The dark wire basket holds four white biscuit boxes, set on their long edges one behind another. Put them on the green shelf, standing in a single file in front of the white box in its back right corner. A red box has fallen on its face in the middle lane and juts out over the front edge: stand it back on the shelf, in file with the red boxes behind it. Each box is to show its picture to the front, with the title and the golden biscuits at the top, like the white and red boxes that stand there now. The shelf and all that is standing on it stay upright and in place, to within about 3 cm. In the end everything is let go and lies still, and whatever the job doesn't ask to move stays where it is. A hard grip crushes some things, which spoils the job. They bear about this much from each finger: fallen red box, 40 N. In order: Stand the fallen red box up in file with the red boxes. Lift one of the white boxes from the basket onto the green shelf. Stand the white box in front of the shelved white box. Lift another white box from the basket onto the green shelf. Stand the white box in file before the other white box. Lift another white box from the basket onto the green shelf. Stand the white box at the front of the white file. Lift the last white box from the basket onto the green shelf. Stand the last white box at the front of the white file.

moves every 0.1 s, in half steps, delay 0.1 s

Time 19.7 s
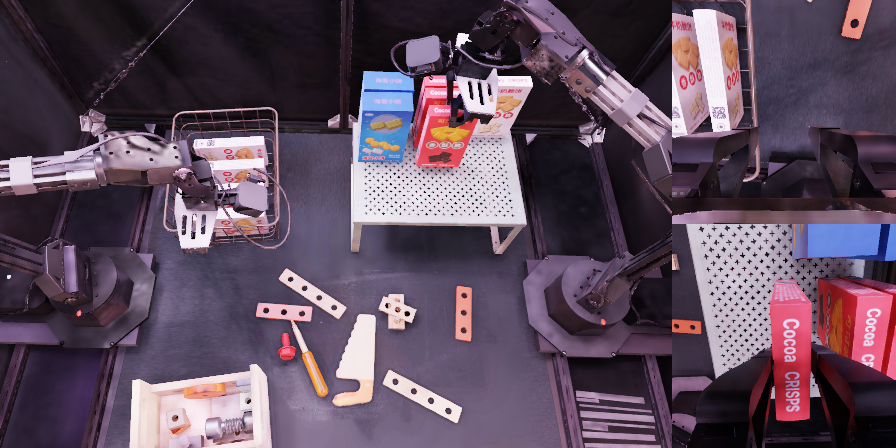C563 R550661383479598498502502600019 L444696344498600499493501600041

R502508511
R505510510
R505514508
R506512507501500498490
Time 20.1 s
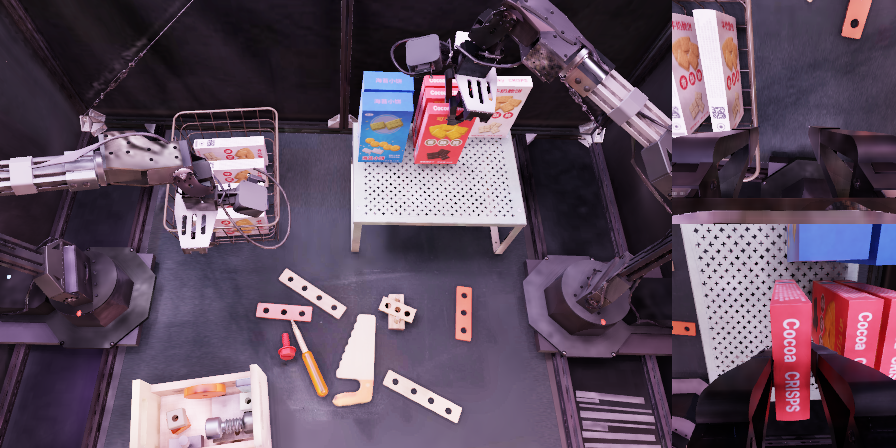C563 R549661385478598499501501600019 L444696344498600499493501600041

R505516504
R506516502
R507516505
R507518505
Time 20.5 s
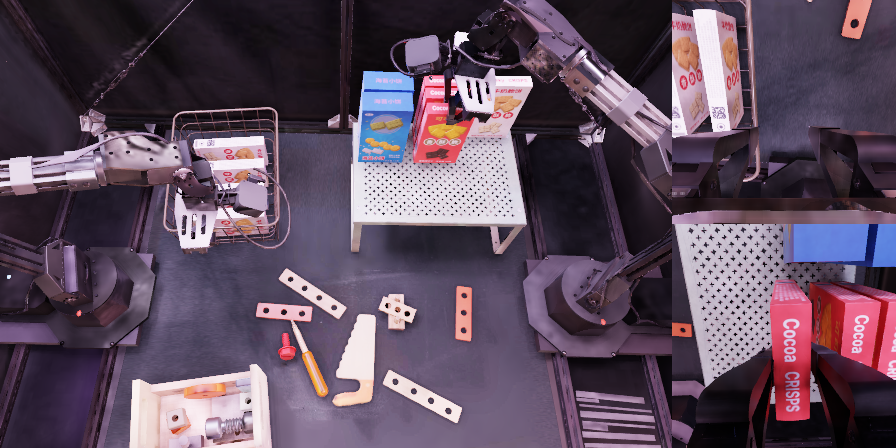C563 R549662386478597500500500600019 L444696344498600499493501600041

R507518503
R506514500
R506514500
R506516500
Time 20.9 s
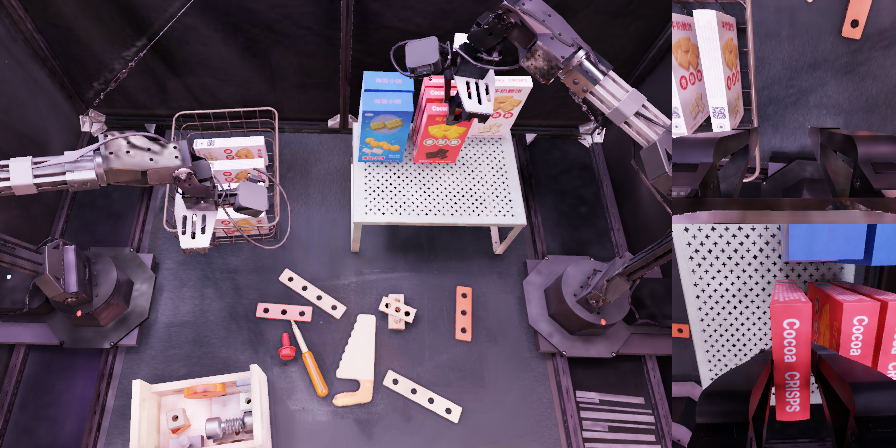C563 R549664386478597500501500600019 L444696344498600499493501600041

R504520500501500498490
R504518500
R507514498
R506508496
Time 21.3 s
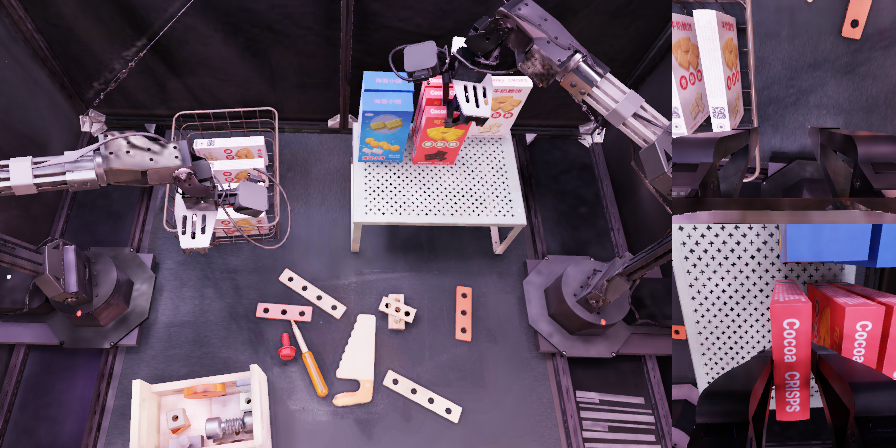C563 R549666387478598500500500600019 L444696344498600499493501600041

R507504498
R506502496
R508504497
R508502497
R506502496
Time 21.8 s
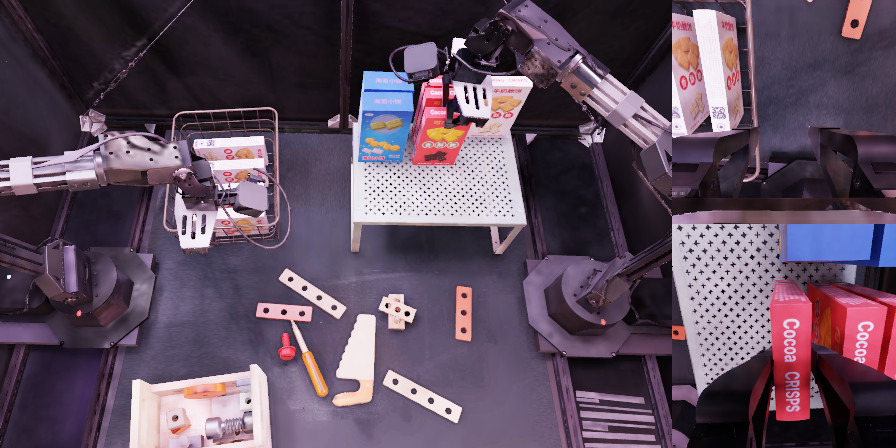C563 R550666387478597501500499600019 L444696344498600499493501600041

R503504497
R503504499
hold
hold
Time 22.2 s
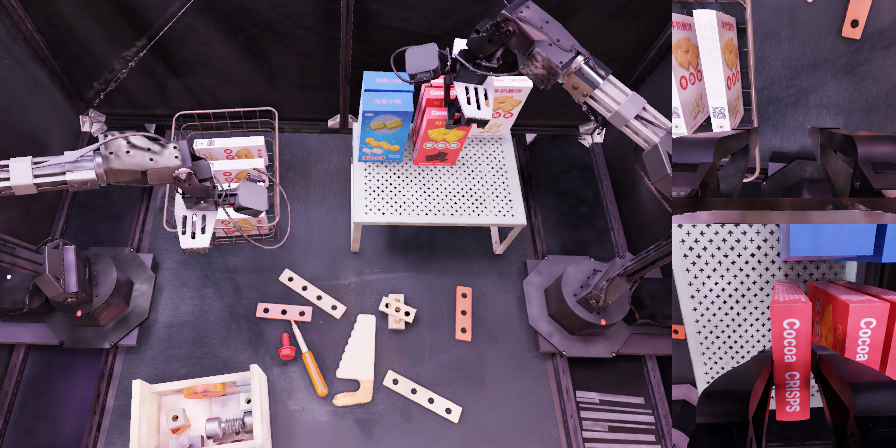C563 R550666386478597501500499600019 L444696344498600499493501600041

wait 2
R501502498498500499514 L500504511498500499500
R500500496498500499510 L500508523
R499500497498500499506 L500508523496500499500
L499508525
